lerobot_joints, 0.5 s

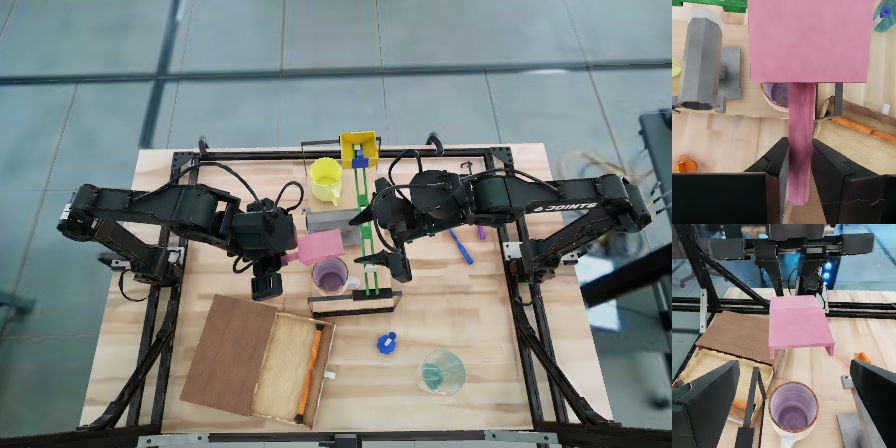R joints 4 82 79 -27 -3 0, -32 -25 339, -10 88 -47, 99 10 -3, 71. L joints -11 90 97 -75 -7 -17, -46 121 281, 5 -42 -91, -99 -14 0, 14. Camera -304 5 1036, 40 1 -92, -1 -100 -2
{"right_j1.pos": 4.0, "right_j2.pos": 82.4, "right_j3.pos": 79.4, "right_j4.pos": -26.5, "right_j5.pos": -3.5, "right_j6.pos": 0.0, "right_grip.pos": 87, "left_j1.pos": -11.2, "left_j2.pos": 89.6, "left_j3.pos": 96.8, "left_j4.pos": -74.5, "left_j5.pos": -6.6, "left_j6.pos": -16.6, "left_grip.pos": 17}

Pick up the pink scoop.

{"right_j1.pos": 2.7, "right_j2.pos": 82.8, "right_j3.pos": 79.6, "right_j4.pos": -24.5, "right_j5.pos": -5.7, "right_j6.pos": -1.9, "right_grip.pos": 88, "left_j1.pos": -11.2, "left_j2.pos": 89.6, "left_j3.pos": 96.8, "left_j4.pos": -74.5, "left_j5.pos": -6.6, "left_j6.pos": -16.6, "left_grip.pos": 0}
